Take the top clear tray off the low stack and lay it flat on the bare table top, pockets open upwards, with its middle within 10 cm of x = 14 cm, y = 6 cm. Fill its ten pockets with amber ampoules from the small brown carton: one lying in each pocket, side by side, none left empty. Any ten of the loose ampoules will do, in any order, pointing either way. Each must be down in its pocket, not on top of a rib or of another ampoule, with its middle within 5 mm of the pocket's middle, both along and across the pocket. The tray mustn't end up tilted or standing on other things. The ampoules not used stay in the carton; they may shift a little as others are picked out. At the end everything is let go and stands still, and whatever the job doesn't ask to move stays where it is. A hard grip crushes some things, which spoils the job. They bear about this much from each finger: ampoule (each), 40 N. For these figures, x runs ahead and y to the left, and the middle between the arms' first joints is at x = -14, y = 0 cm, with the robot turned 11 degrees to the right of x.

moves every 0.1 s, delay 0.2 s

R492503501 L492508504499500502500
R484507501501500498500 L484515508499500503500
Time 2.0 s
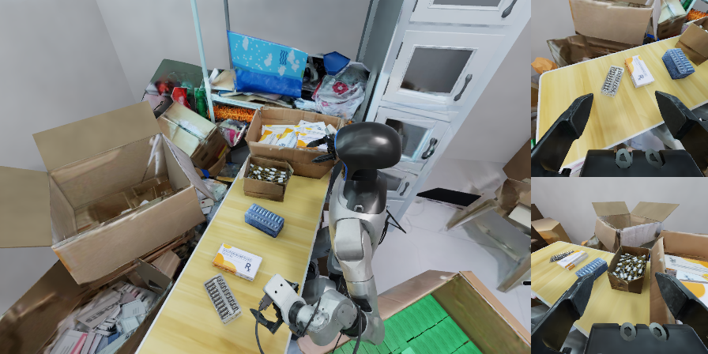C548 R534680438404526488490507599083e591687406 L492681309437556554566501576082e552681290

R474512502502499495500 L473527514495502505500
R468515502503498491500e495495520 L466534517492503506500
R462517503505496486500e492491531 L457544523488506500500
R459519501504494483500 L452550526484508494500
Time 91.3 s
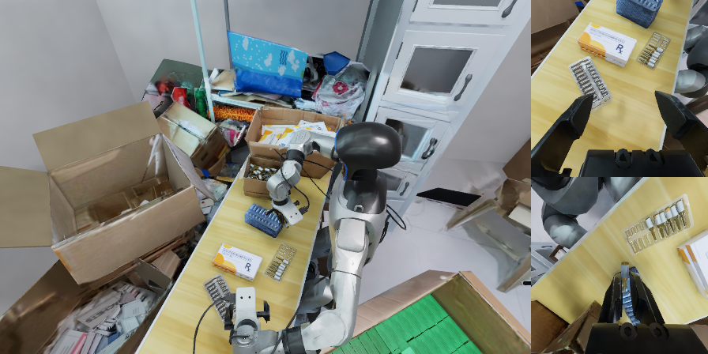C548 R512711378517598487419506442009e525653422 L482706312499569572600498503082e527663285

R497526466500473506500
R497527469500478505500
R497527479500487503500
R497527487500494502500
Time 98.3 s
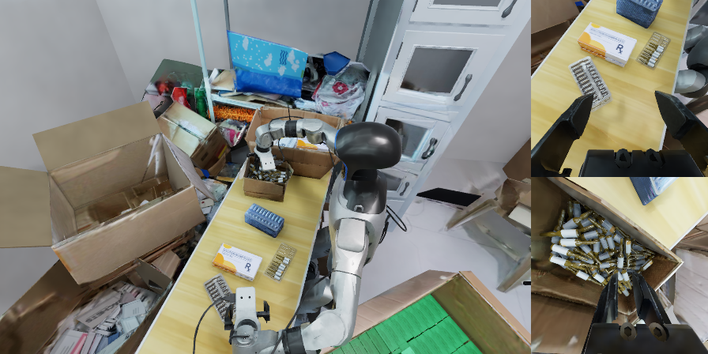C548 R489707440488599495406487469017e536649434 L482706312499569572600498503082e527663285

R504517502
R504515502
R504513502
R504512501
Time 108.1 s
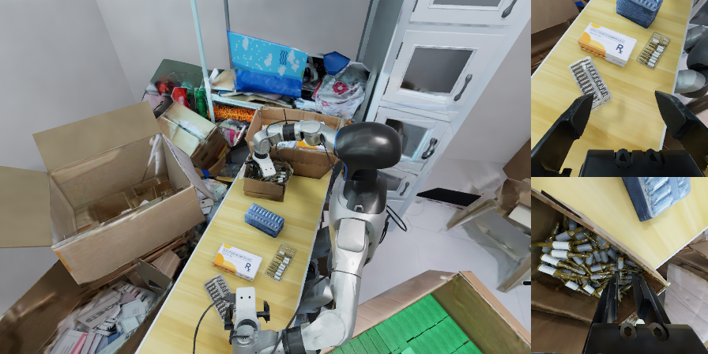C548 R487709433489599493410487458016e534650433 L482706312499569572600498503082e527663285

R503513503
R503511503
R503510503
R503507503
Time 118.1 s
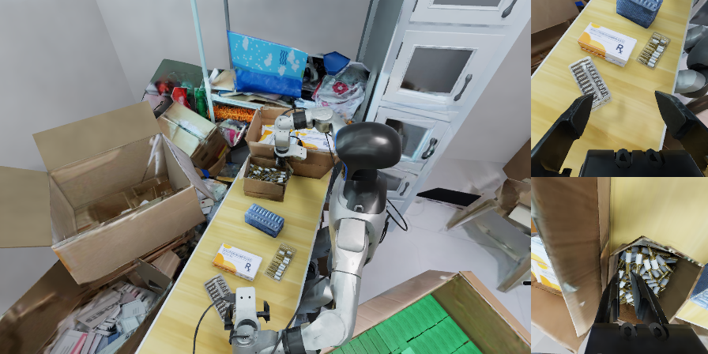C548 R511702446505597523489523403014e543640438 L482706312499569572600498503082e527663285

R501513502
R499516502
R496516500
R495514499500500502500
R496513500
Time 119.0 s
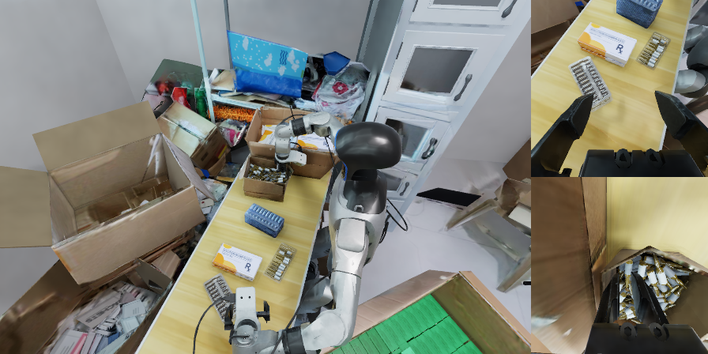C548 R513712447506597523488524404014e542644438 L482706312499569572600498503082e527663285

R497507499
R498506499
R497503499
R498502499
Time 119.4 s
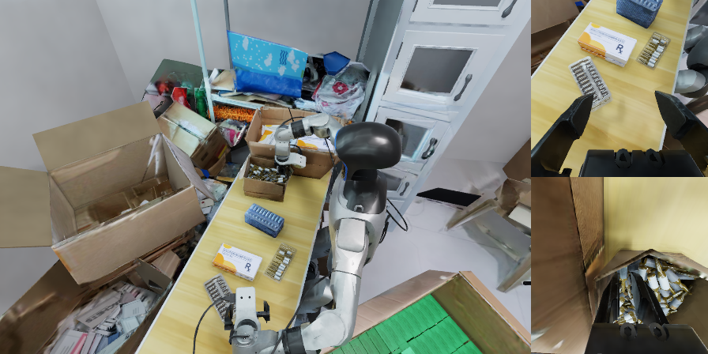C548 R512714447505597523488524404014e542646438 L482706312499569572600498503082e527663285

R498501499
R498501499
hold
R499500498
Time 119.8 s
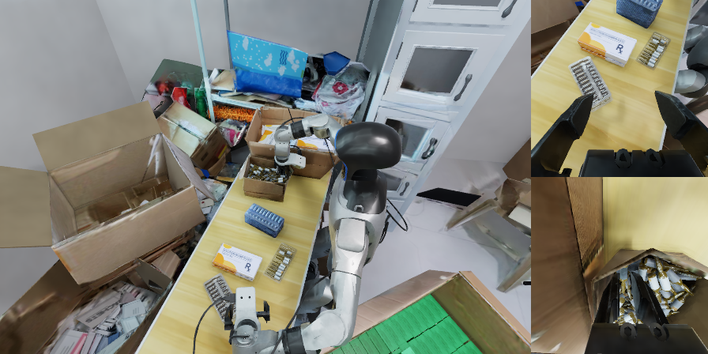C548 R512715447505597523488524404014e542646438 L482706312499569572600498503082e527663285

R499500498
R499500498
hold
hold
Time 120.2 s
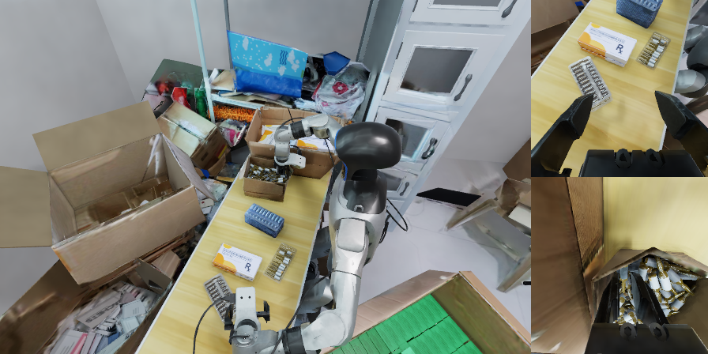C548 R512715447505597524488524404014e542646438 L482706312499569572600498503082e527663285

R499500499500500500493
R500500500500500500493
hold
hold
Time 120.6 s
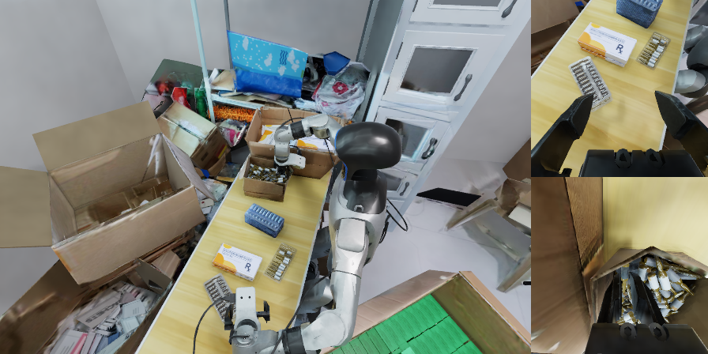C548 R512715447505597524488524404010e542646438 L482706312499569572600498503082e527663285

hold
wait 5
R500493499
R499487498
R498473494
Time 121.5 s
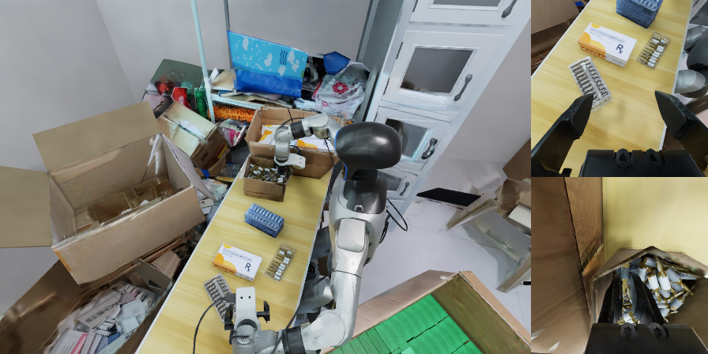C548 R512715447505597524488524404009e542646438 L482706312499569572600498503082e527663285

R497464491
R500465472499501499500
R504472455
R508486435497503498500
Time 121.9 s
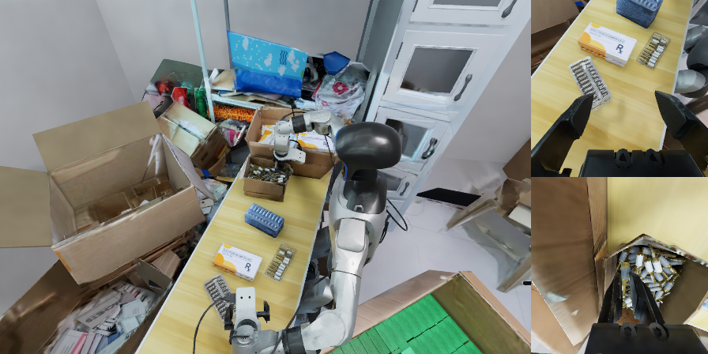C548 R510705446504597525487525404009e542641438 L482706312499569572600498503082e527663285

R510495427497505498500
R512505423496507498500
R510509423496509499500
R509516426497511500500
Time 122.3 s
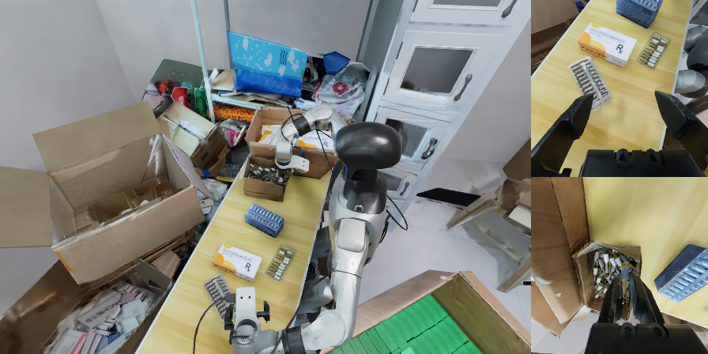C548 R512700424505597523485523404009e540637436 L482706312499569572600498503082e527663285

R507521428497512501500
R505527432496514501500
R504530436496515502500
R502529442496516502500
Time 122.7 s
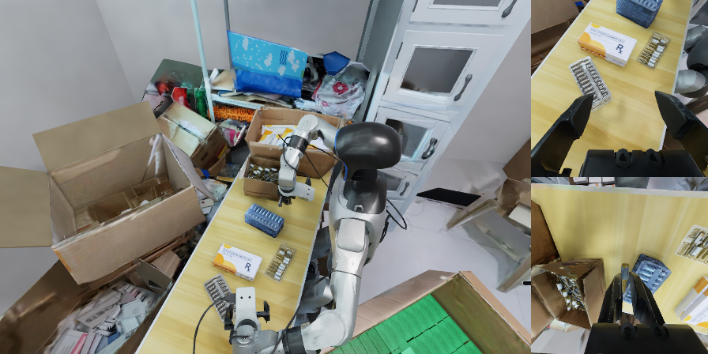C548 R515707397508598517476519405009e529643428 L482706312499569572600498503082e527663285

R499528448496516503500
R498527459497513503500
R498527465498510502500e493520467
R497526478499506502500e497515475
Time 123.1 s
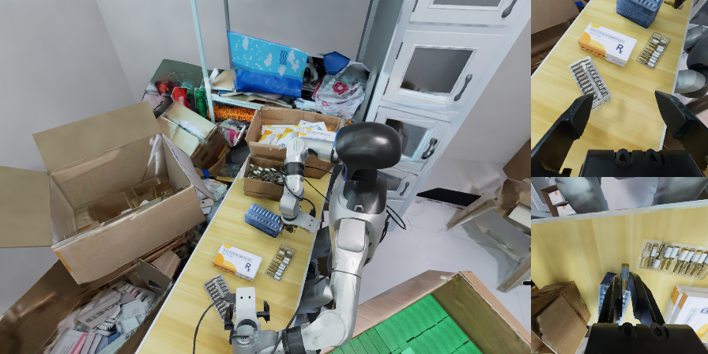C548 R517717376510599510460513409009e520654414 L482706312499569572600498503082e527663285

R499527486500503501500
R500522494
R500516496
R500508498
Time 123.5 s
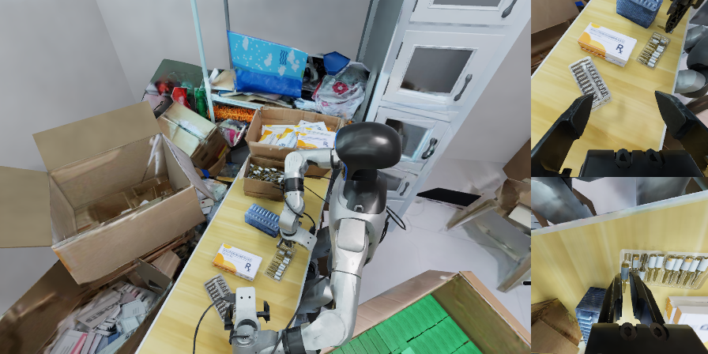C548 R516727368509599508452511413009e519661406 L482706312499569572600498503082e527663285

R501504498
R502501497
R502500497
R503500497
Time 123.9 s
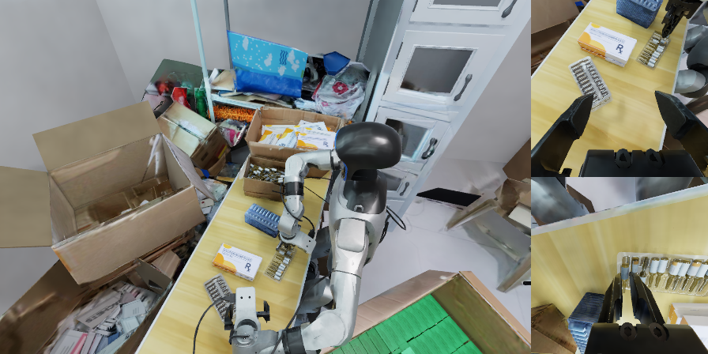C548 R516730368509599508451511413009e519663404 L482706312499569572600498503082e527663285

R503500497
R502500497
R501500498
hold
hold
